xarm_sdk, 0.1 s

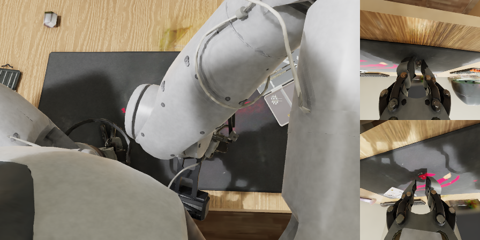R 281 -87 33, 20 -5 -98, 24 97 0, 22. L 264 89 17, 42 5 -91, -12 99 0, 11. Camera 5 -201 849, 36 18 -92, 7 -98 -17
right.set_servo_cartesian([280.5, -86.7, 32.8, 179.9, 11.6, 165.8])
right.set_gripper_position(157)
left.set_servo_cartesian([263.5, 89.4, 17.3, 179.9, 25.2, -173.2])
left.set_gripper_position(74)

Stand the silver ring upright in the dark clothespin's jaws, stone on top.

right.set_servo_cartesian([280.6, -85.9, 25.0, 179.9, 11.8, 165.8])
right.set_gripper_position(164)
left.set_servo_cartesian([263.4, 89.3, 17.4, 179.9, 25.2, -173.2])
left.set_gripper_position(41)
